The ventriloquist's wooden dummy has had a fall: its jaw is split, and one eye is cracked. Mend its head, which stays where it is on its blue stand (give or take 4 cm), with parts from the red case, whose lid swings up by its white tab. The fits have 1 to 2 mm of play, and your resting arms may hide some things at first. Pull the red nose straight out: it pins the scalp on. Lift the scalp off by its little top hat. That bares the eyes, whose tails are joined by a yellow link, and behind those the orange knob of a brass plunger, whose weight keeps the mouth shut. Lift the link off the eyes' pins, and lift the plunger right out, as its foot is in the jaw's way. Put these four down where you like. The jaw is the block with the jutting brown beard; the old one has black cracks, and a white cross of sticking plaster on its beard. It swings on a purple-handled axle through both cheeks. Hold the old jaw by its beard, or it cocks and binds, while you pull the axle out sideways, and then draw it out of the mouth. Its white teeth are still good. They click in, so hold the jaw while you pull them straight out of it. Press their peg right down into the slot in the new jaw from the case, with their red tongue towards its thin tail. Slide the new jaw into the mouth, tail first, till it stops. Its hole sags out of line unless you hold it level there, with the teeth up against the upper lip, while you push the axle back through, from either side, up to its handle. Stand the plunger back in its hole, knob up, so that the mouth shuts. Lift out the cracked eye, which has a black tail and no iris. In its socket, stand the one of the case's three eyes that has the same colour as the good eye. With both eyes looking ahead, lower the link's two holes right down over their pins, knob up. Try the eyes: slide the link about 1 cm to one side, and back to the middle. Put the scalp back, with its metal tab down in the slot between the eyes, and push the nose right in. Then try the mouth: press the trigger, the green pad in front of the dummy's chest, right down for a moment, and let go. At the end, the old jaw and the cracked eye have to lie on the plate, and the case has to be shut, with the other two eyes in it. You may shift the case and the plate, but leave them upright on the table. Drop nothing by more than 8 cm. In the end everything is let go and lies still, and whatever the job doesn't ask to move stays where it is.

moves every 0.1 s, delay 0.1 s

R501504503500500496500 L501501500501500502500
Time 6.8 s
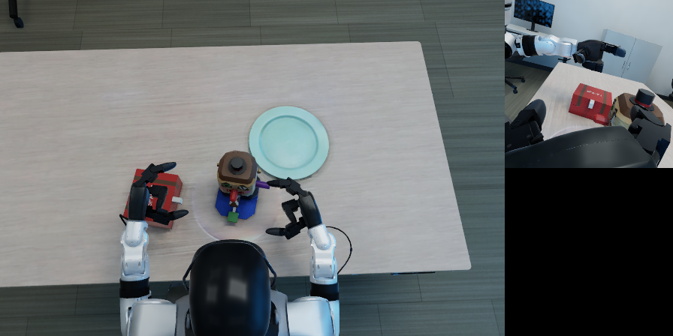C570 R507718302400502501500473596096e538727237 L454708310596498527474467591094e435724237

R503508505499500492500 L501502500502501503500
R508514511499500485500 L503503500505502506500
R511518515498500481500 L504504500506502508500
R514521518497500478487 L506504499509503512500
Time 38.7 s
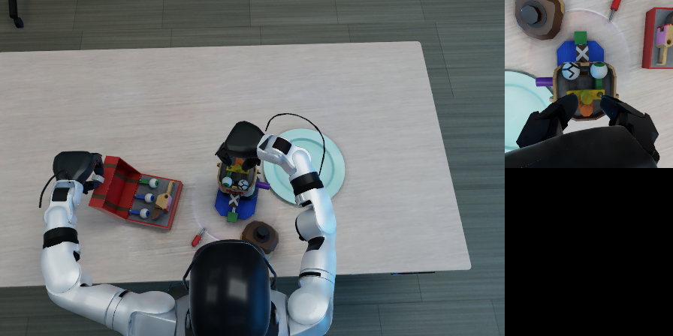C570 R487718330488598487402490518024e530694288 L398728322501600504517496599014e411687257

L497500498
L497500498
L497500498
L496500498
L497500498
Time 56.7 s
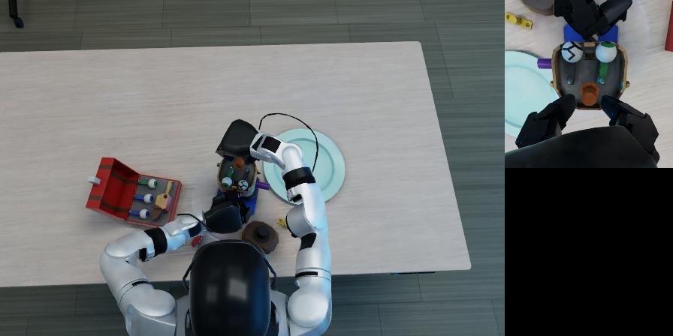C570 R487724335503600499402503517028e525690290 L484747313514562577598500482023e427706270

R501510500500500499505
R502510500500500499505
R501509500500500499505
R501510499500500499505
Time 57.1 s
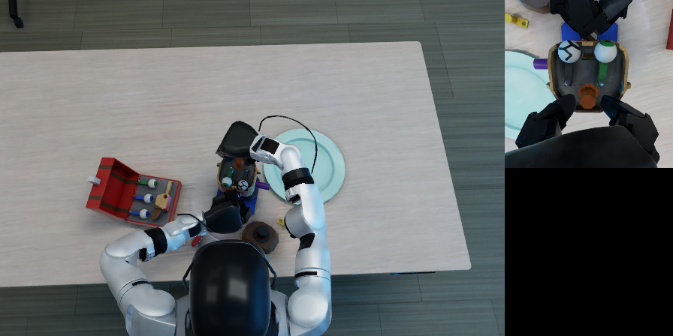C570 R488727336502600499402502518028e524691290 L484747313514562577598500482023e427706270

R501509499500500499505
R501507499500500499505
R501505500500500499471
R501504500500500499471
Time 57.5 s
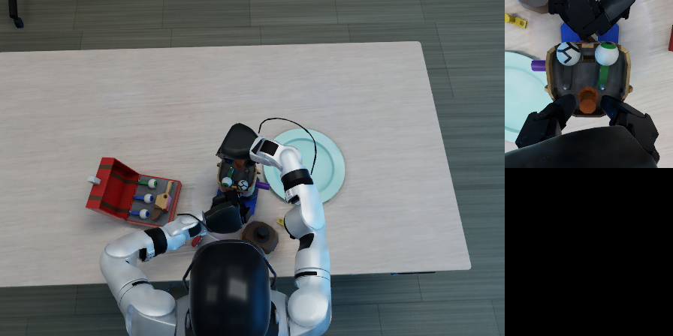C570 R487729335502600499402502518021e524691290 L484747313514562577598500482023e427706270

R502504500500500498481
R501503500500500498486
R501503500500500498486
R501503500499500499486
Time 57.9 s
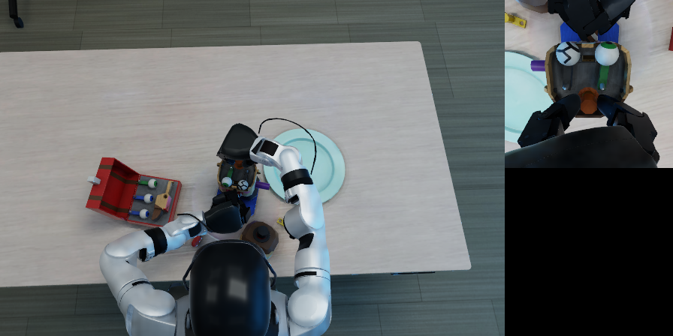C570 R487729335502600500402502518018e523691290 L484747313514562577598500482023e427706271

R501503499
R501503499
R501503499
R501503499
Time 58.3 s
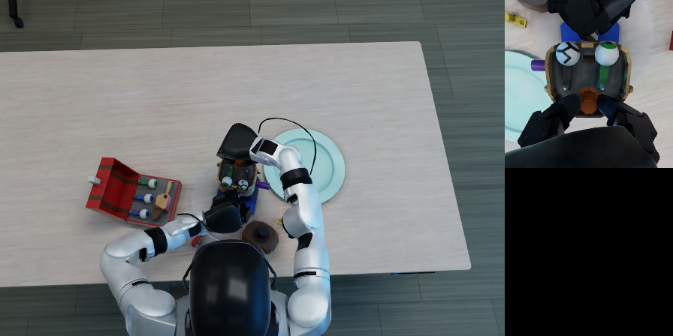C570 R488729335502600500402502517018e523691290 L484747314514562577598500482023e427706271

R501503499
R501502499
R501502499
R501503498
R501497498
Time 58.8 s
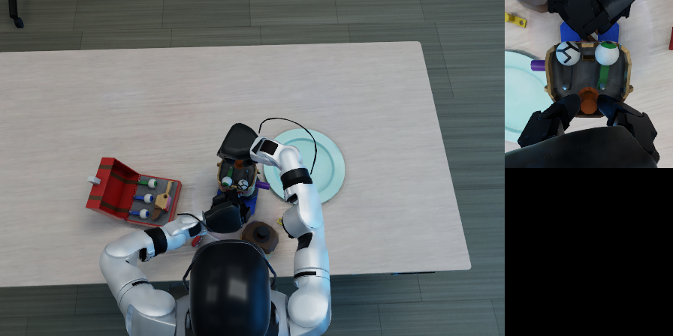C570 R488729335502600500402502517018e523691290 L484747314514562577598500482023e427706271

R501490499
R501483499
R501475501
R500470501
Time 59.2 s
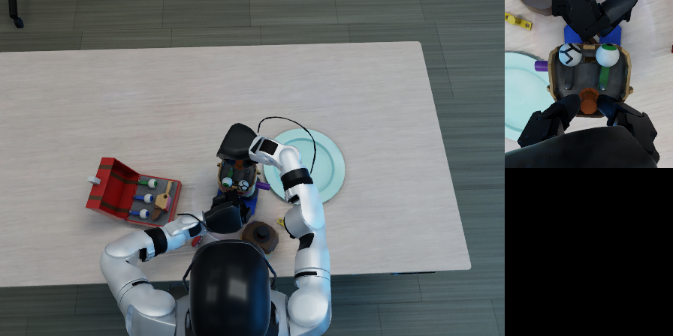C570 R488726334505600498402505517018e524690290 L484747313515562577598500481023e427706271

R500468502
R499466502
R499464502
R501463502502502502490
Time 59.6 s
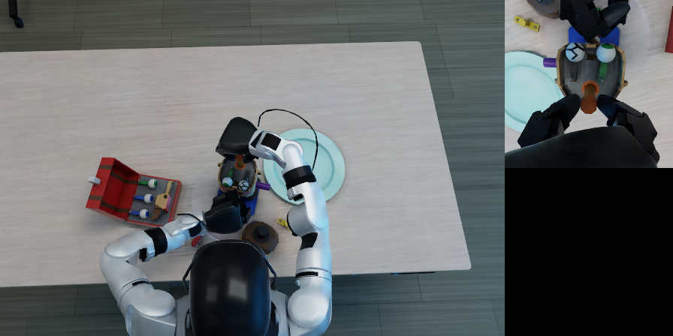C570 R488717334506600497402506517018e526688290 L484747313515562577598500481023e427706271

R502462501502503503490
R516470501502506503490
R529477501502509503490
R524485501501507503490
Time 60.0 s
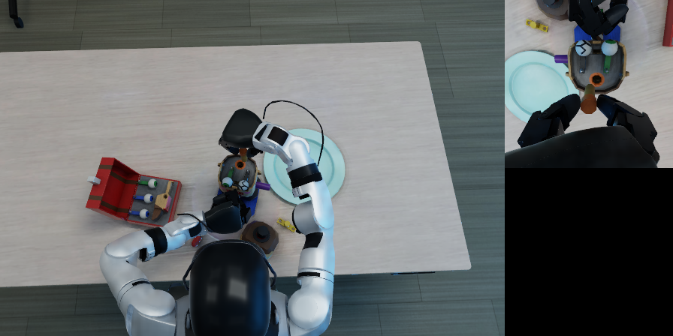C570 R494709335506600498403507524018e530687290 L484747313515562577598500481023e427706271

R523493500502506503490
R527499499502507503490
R537503500502510503490
R525497501503507503490
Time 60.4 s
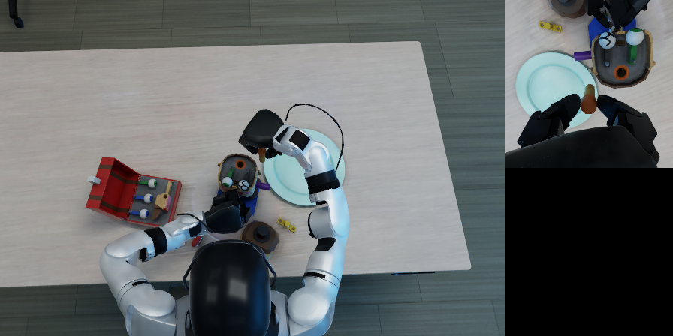C570 R505711335506600496406507534018e538690287 L484747313514562577598500482023e427706271

R522503501503507503490
R523510501503509504490
R530517501503511503490
R521508503504508502490
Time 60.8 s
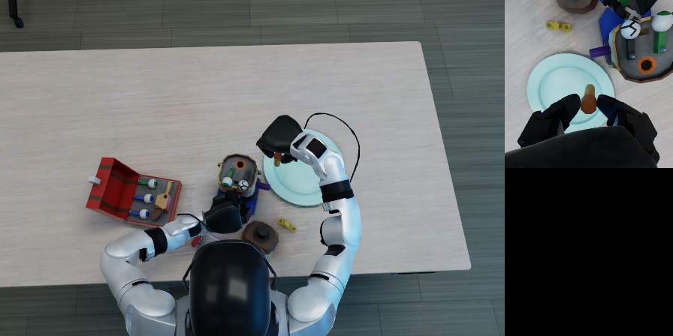C570 R514718334505600495410506543018e544694283 L484747313514562577598500482023e427706271

R514513503504508502490
R510521503504510502490
R512530502503512501490
R509517505504509501490
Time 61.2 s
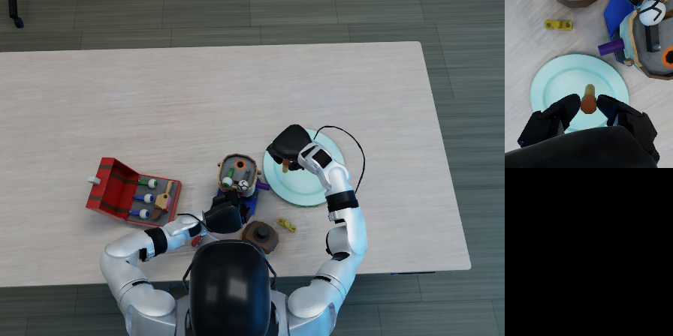C570 R519728333504600495415506553018e547699279 L484747313514562577598500482023e427706271

R504517505504509501490
R500521504504508501490
R499525503503509501490
R500519504503508501490
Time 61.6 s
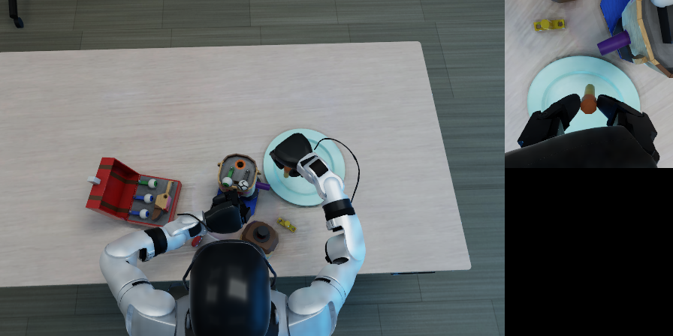C570 R519737333503600496421505561018e547704276 L484747313514562577598500482023e427706271

R501512504503506501490
R502509503502504500490
R502508503502503500490
R501508503502503500490
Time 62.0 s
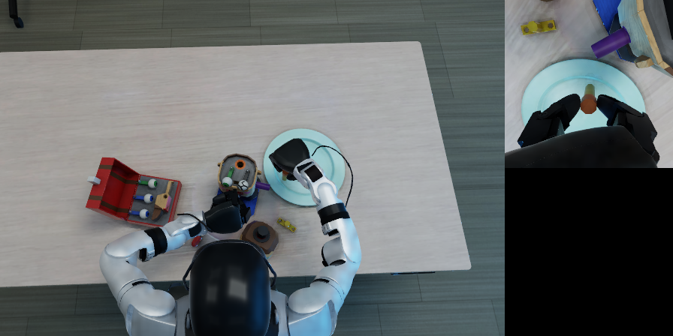C570 R519743333503600496424505564018e546707275 L484747313514562577598500482023e427706271

R502507503502503500490
R502505503
R502505503
R501505502
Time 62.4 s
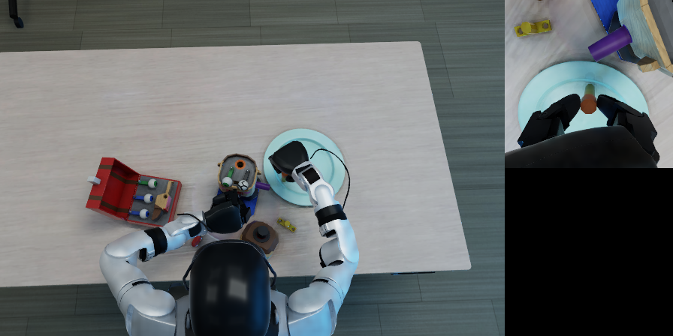C570 R519746333503600497425504566018e545708275 L484747313514562577598500482023e427706271

R502504502501502501490
R501501502
R502499503
R501497503
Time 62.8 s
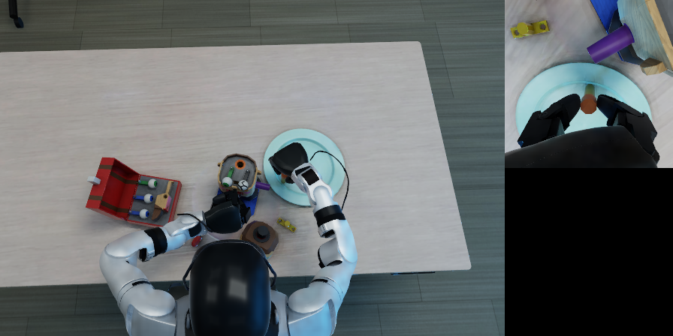C570 R519748333503600496426504567018e544709275 L484747313514562577598500482023e427706271

R501497502
R501496502
R501496503
R501497502
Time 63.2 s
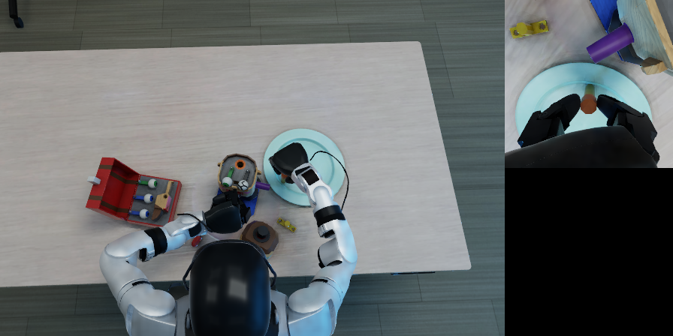C570 R519748333502600496426504567018e544709275 L484747313514562577598500482023e427706271

R502497502
R501497502
R501498501
hold
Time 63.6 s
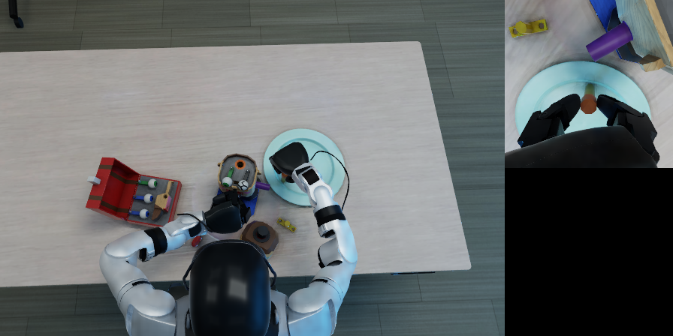C570 R519747334502600497426503567018e544709275 L484747313514562577598500482023e427706271

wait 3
R500503500
R500506500
R500508500
R498508499
R498508499
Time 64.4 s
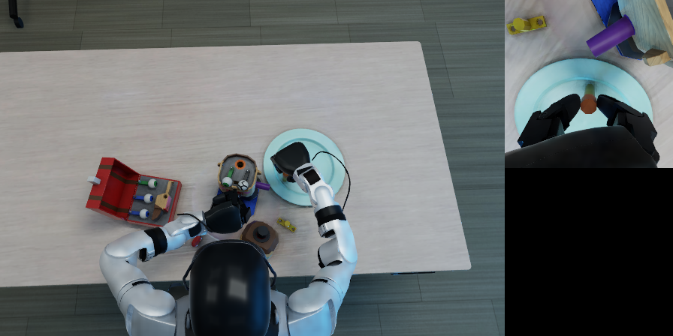C570 R520749334502600498427503568018e544709275 L484747313514562577598500482023e427706271

R498508499
R498509499
R500500500500500500490
R500500500
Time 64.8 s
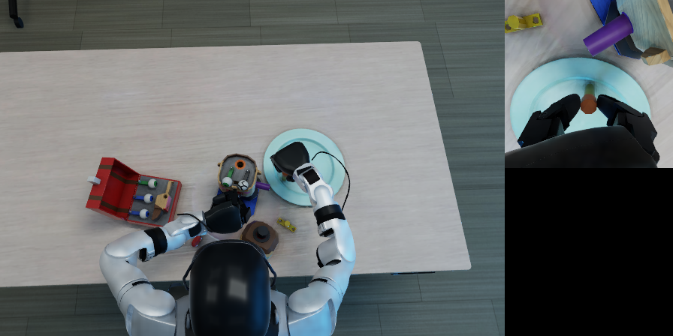C570 R520749335501600500427501568018e543709276 L484747313514562577598500482023e427706271

hold
hold
hold
hold
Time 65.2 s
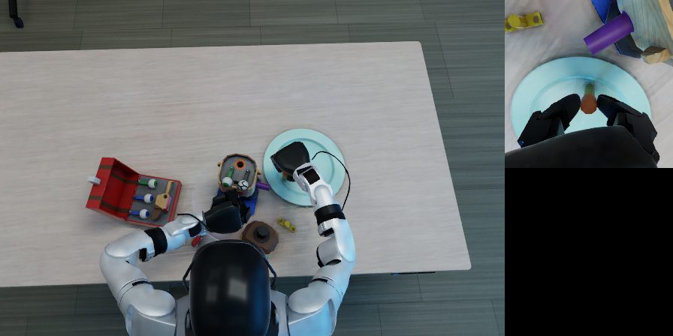C570 R520749335502600499427502568018e543708276 L484747313514562577598500482023e427706271

R499501499500500500517
R499501499500500500517
R499501499500500500514
R500502499500500500510
R500502499500500500508
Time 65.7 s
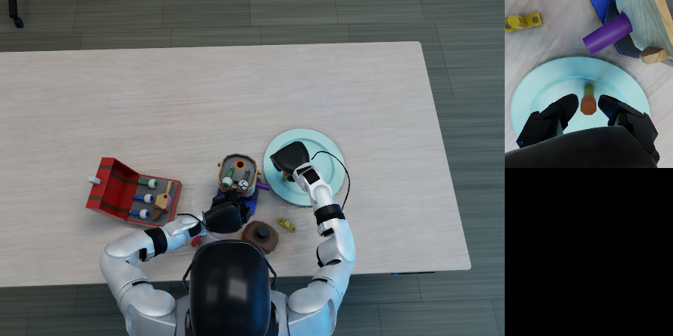C570 R520749335502600500427501568023e543709276 L484747313514562577598500482023e427706271

R500502499500500500507
R500501499500500500506
R500501500500500500505
R500491500500500500505
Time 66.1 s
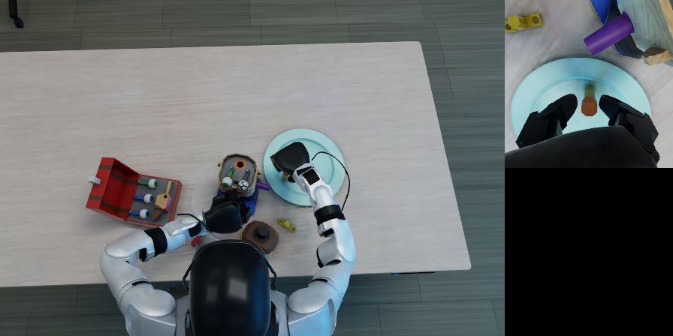C570 R520749335502600500427501568025e544708275 L484747313514562577598500482023e427706271

R500482500500500500505
R500476500500501503507
R501477500500503506507
R501482499499506512509
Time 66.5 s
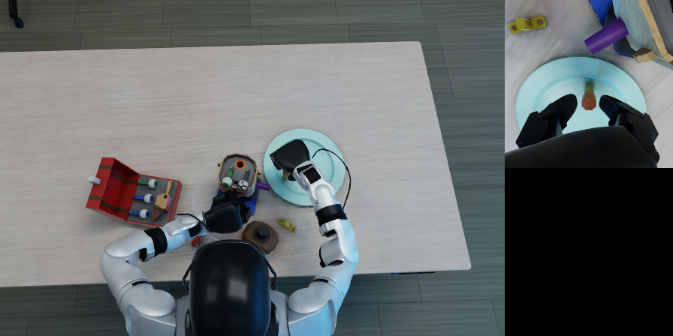C570 R519743335500600499427500568026e545708275 L484747313514562577598500482023e427706271

R501485499499509516509
R502488497499510519509
R501488495499511519508
R501490494499511520507
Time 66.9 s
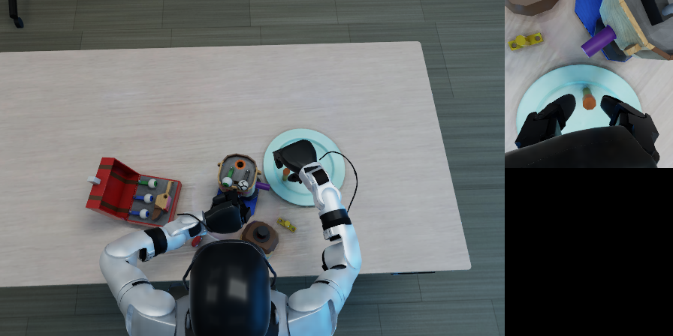C570 R519740333480598497436489576030e547710271 L484747313514562577598500482023e427706271

R500492493499511520506
R499495493500511521506
R497496493500511521505
R498497493500511521505
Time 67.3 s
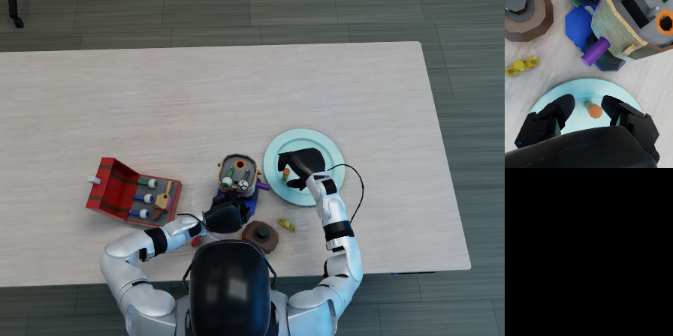C570 R519740329457590498451478584031e548714265 L484747313514562577598500482023e427706271

R498498493500511520505
R498499493500511520505
R498500493500511520505
R499500493500511520505
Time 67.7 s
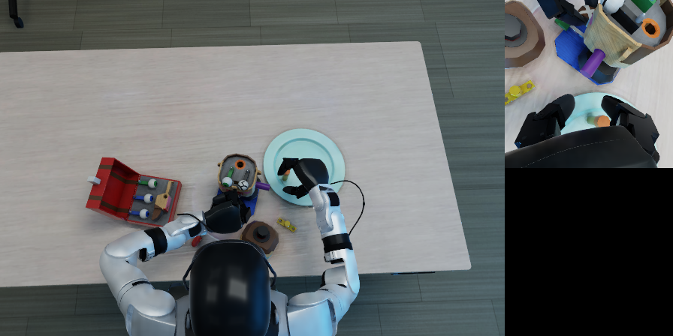C570 R518742326437578504469471590031e547719259 L484747313514562577598500482023e427706271

R498500492500510520505
R497500492500510520505
R497500492500510520505
R496500493500510519505
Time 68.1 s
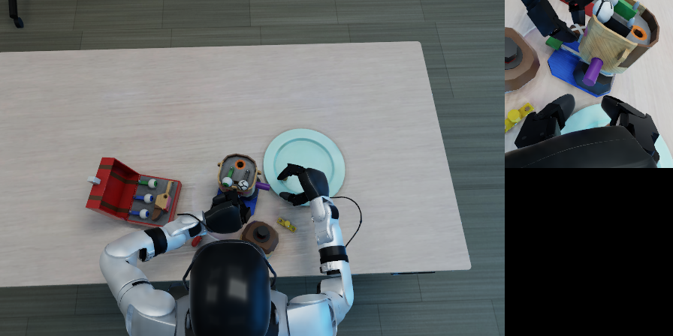C570 R516743322420558513491468594031e544723253 L484747313514562577598500482023e427706271

R495500494500509517505
R496499496500506513505
R496499496500506513505
R494500496500507515505
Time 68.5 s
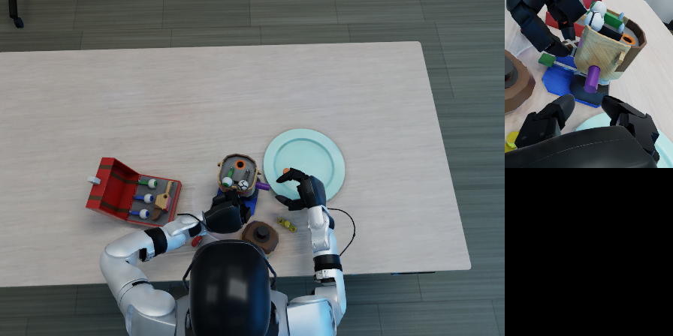C570 R515743321413546519504468595031e541725250 L484747313514562577598500482023e427706271

R495501496499506512505
R497500498500505509505
R497500499500504508505
R496500498500502506505
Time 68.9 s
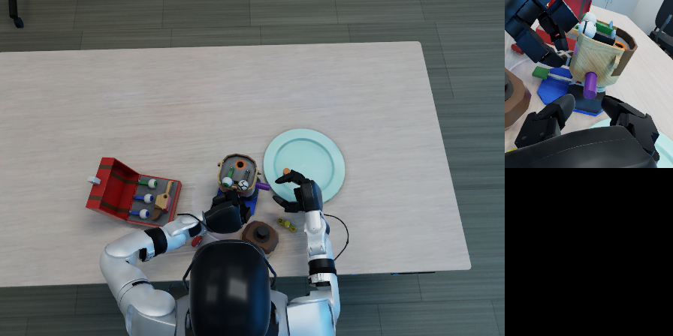C570 R513743321410534526515470594031e538726248 L484747313514562577598500482023e427706271

R498501498499501503505
R499501498500500501505
R499501498500500500505
R499501497500499500505
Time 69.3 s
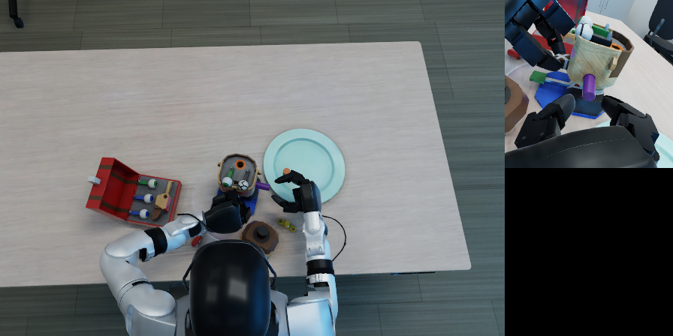C570 R513743321409533527517470594031e537727248 L484747313514562577598500482023e427706271

R498500497500499500505
R498500498500499500505
R498499499500499500505
R499501499499499500505
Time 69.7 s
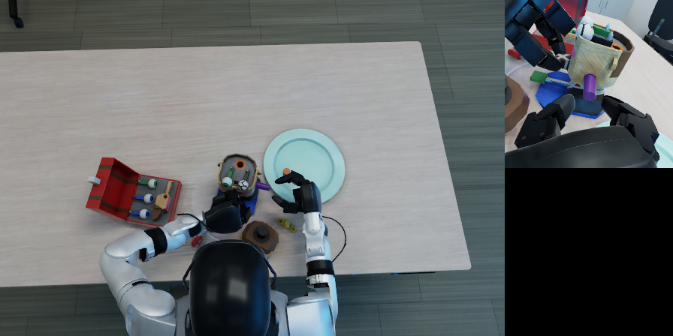C570 R513743321409533527517470594031e537727248 L484747313514562577598500482023e427706271

R499501499499499500505
R500501499500500500505
R500500500500500500505
R500500500500500500505
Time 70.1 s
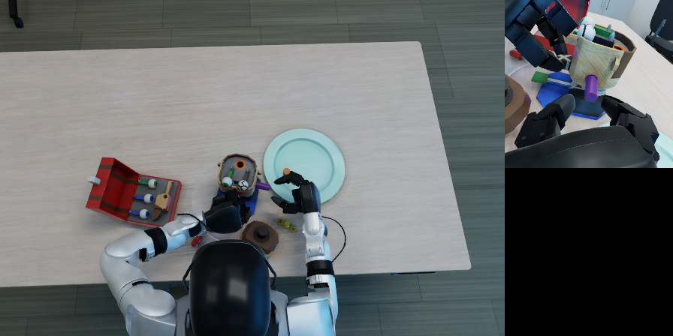C570 R513744320409532526516471594031e537727248 L484747313514562577598500482023e427706271

R500500501500500500505
R500500501500500500505
R498500503500501500505
R495500505501501500505
R491502506501501500505
R489504504500500500505
R490504503500499499505
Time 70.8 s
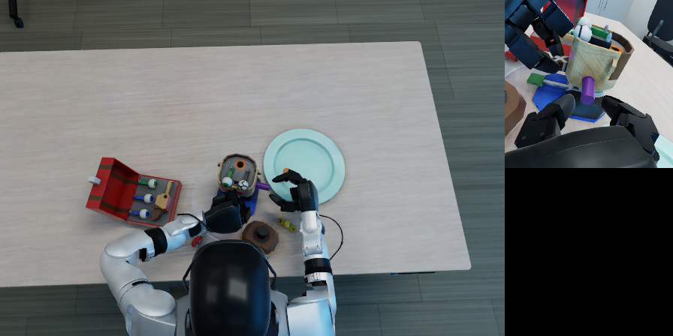C570 R510744322409532527518471594031e536727249 L484747313514562577598500482023e427706271

R491503503500500499505
R491503503500500499505
R492503502500500500505
R494503502500500500505
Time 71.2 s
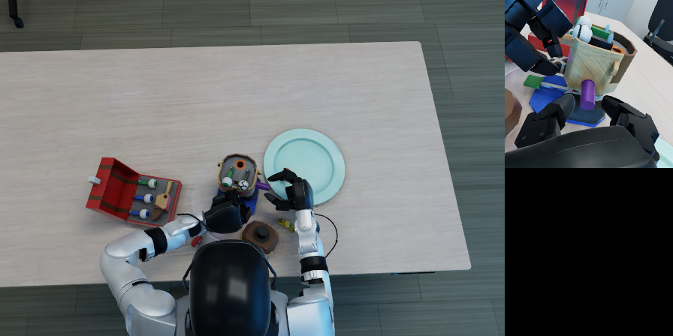C570 R508745323409532527517470594031e534727250 L484747313514562577598500482023e427706271

R494502501500500500505
R495500501500499499468
R496500501500499499468
R498500501500499500479
